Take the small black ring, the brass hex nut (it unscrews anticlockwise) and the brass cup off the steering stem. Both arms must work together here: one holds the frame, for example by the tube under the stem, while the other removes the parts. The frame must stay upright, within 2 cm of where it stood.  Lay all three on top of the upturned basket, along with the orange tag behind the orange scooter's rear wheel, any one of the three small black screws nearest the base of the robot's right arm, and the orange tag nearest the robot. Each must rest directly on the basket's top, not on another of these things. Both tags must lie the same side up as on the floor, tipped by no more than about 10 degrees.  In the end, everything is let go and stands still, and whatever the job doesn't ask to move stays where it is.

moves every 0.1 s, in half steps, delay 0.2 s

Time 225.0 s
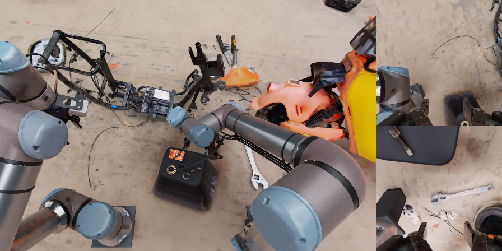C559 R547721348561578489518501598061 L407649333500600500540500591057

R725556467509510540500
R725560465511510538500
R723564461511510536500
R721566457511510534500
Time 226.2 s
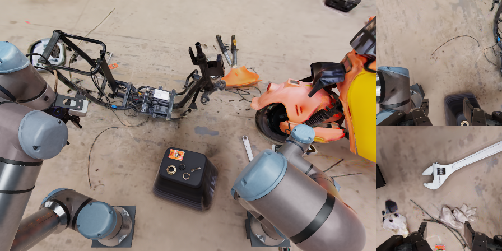C559 R625743336520598493530501595061 L407649333500600500540500591057

R712590429508506518500
R710594427508506518500
R706604426508506516500
R702610426508506516500
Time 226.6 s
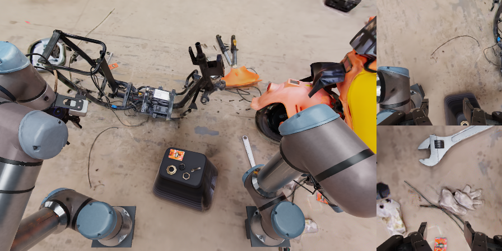C559 R650753328511599496532501595061 L407649333500600500540500591057

R688622430506504514500
R676630432506504512500
R641630443504502508500
R611630454504502506500
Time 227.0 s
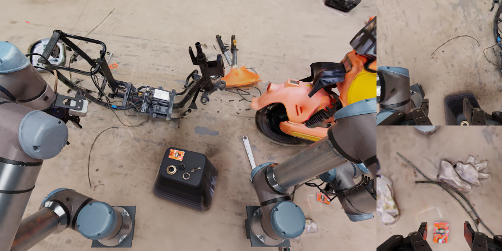C559 R674766320504600498534501594061 L407649333500600500540500591057

R575610468
R546592479
R526562489
R514538494
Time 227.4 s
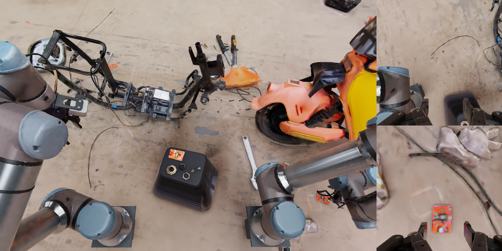C559 R689781314500600500535500594061 L407649333500600500540500591057

R506520496
R504508498
R502504498
hold
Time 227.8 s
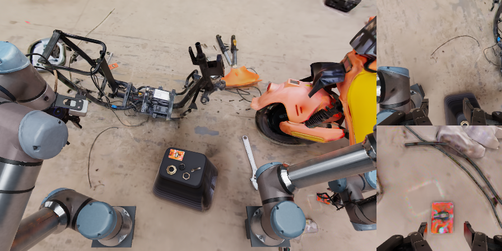C559 R691787313500600500535500594061 L407649333500600500540500591057

hold
hold
hold
hold
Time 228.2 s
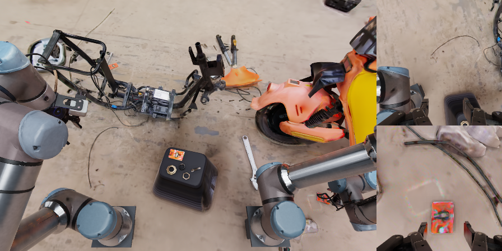C559 R692787313500600500535500594061 L407649333500600500540500591057

R498516498
R498532496500504500500
R496552496
R496566496
R498566496
R498564498
R498550498
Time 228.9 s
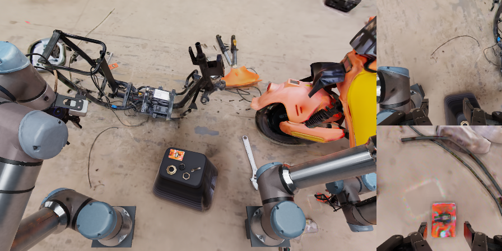C559 R691793312500600500536500593061 L407649333500600500540500591057

R498536500
R500524500
R500514500
R500508500500502500460
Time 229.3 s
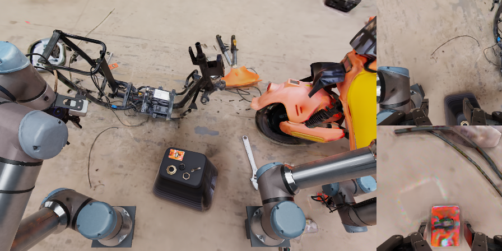C559 R691799312500600500537500593061 L407649333500600500540500591057

R500504500500502500460
R500502500500502500460
hold
R500490500500500500460
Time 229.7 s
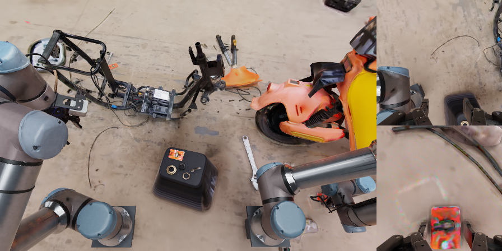C559 R691800312500600500537500593057 L407649333500600500540500591057

R500480500500500500460
R500464500500500500460
R500448500500500500460
R498442500
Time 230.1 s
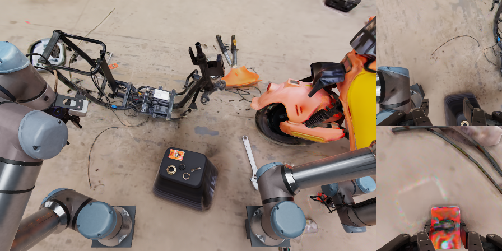C559 R691799312500600500538500593047 L407649333500600500540500591057

R498440500
R498454500
R498468500
R498480500
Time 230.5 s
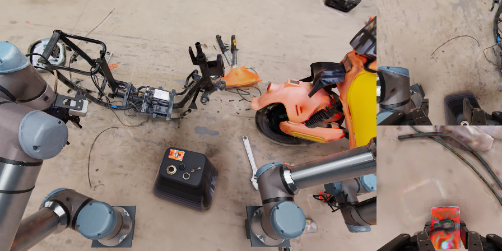C559 R691792312500600500538500593047 L407649333500600500540500591057

R498488500
R500494500
hold
hold
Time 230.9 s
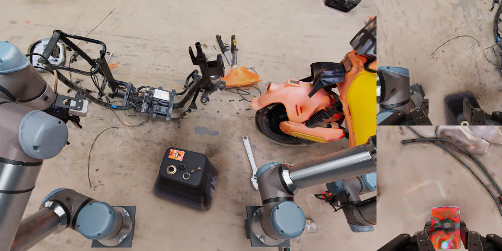C559 R691790312500600500538500593047 L407649333500600500540500591057

hold
hold
hold
hold
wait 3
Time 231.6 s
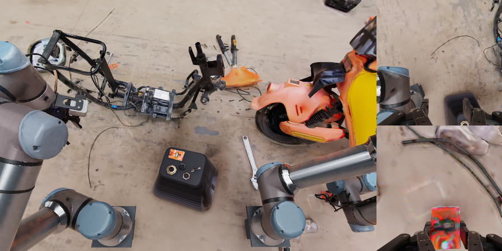C559 R691790312500600500538500593047 L407649333500600500540500591057

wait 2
R494474502
R488450504
R458412513
R427384522
R385368535
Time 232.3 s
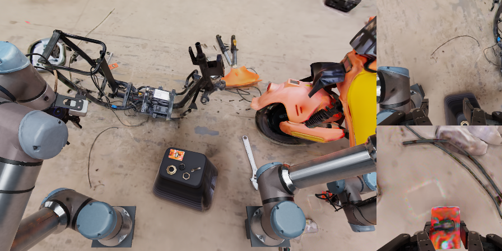C559 R690787312500600500538500593047 L407649333500600500540500591057

R353362545500498500490
R327368550
R311374554500496500490
R299384556
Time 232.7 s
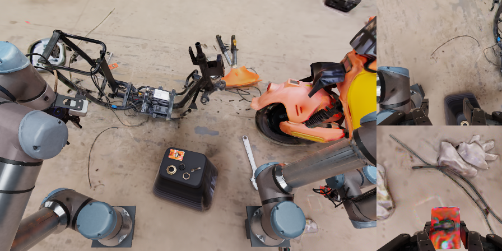C559 R679773316500600500538500593047 L407649333500600500540500591057

R291392555500496500490
R285398555500496500490
R283404553500494500490
R281408551
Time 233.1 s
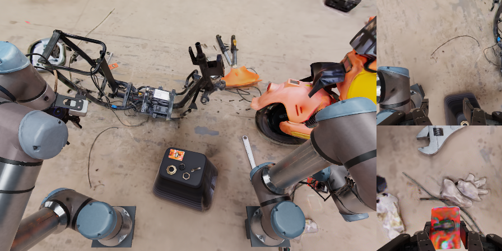C559 R656758323500600500536500593047 L407649333500600500540500591057

R279412549
R277414547500494500490
R275418545
R273420541500494502490
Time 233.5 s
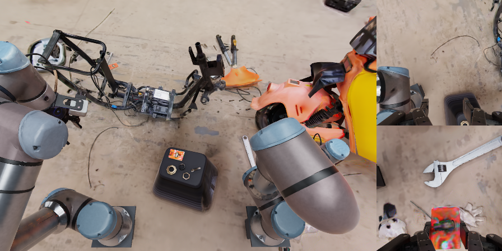C559 R627745331500600500534500594047 L407649333500600500540500591057

R273422539500494502490
R273422537500494500490
R271424535500494500490
R269428533500494500490
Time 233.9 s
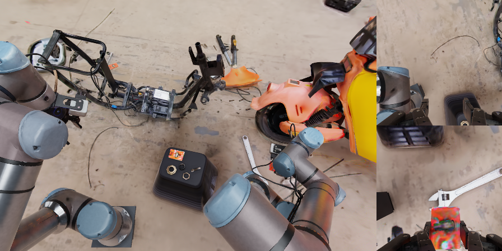C559 R603736336500600500532500595047 L407649333500600500540500591057

R267432531500494500490
R265442529500492500490
R263450527498492500490
R261464525498492500490
